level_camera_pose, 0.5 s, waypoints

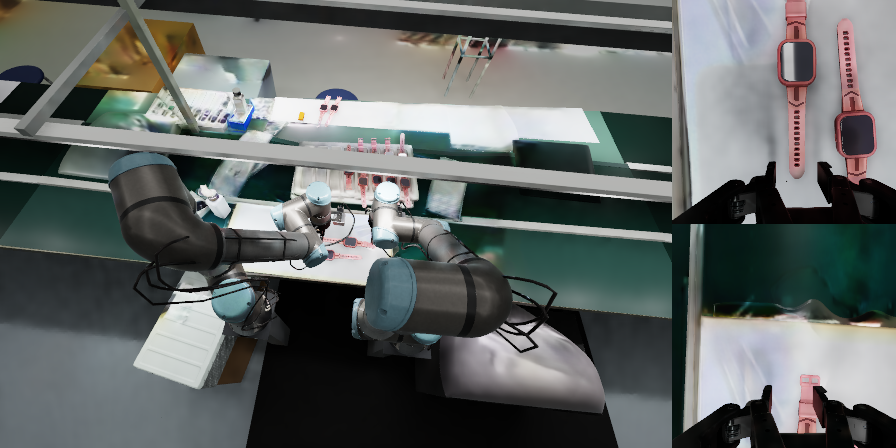R 172 1014 484, 0 100 0, -6 0 -100, 45. L -36 1024 488, 0 100 1, -13 1 -99, 46. Camera 1058, 2 88 47, 100 -2 0
R543753371500600500494500400045 L491756372500600501487501401046

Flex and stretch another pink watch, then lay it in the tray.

R543756365500600500487500401046
